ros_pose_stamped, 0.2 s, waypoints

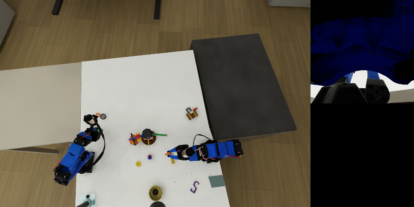R -7 -105 94, 0 88 -48, 100 -2 -3, 9. L 150 250 57, 46 -19 -87, 41 91 2, 25. Camera -25 -43 894, 33 -1 -94, -8 -100 -1
right_pose: {position: {x: -0.0069, y: -0.1049, z: 0.0937}, orientation: {x: -0.618, y: -0.599, z: -0.355, w: 0.366}}
right_gripper: {position: 0.0093}
left_pose: {position: {x: 0.1504, y: 0.2496, z: 0.0573}, orientation: {x: 0.205, y: 0.944, z: -0.044, w: 0.254}}
left_gripper: {position: 0.0245}

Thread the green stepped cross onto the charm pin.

right_pose: {position: {x: -0.0071, y: -0.1052, z: 0.0933}, orientation: {x: -0.613, y: -0.602, z: -0.355, w: 0.370}}
right_gripper: {position: 0.0000}
left_pose: {position: {x: 0.1280, y: 0.2045, z: 0.0588}, orientation: {x: 0.336, y: 0.906, z: -0.080, w: 0.246}}
left_gripper: {position: 0.0144}
